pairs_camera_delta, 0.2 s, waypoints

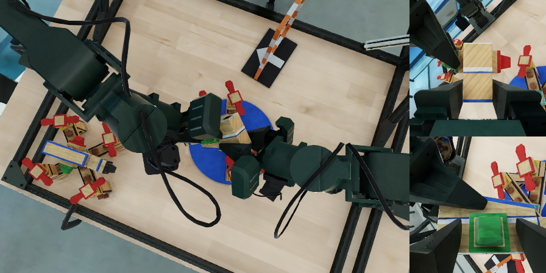R 5 -1 484, 73 26 63, -67 15 72, 46. L 47 11 503, -80 -25 55, 60 -46 66, 31. Camera 766, -1 -15 -99

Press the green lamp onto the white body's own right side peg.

R: position x=-14 y=-7 z=-12 rotation rx=-0.6 ry=-0.3 rz=-0.8 grip=+3 | L: grip=-11
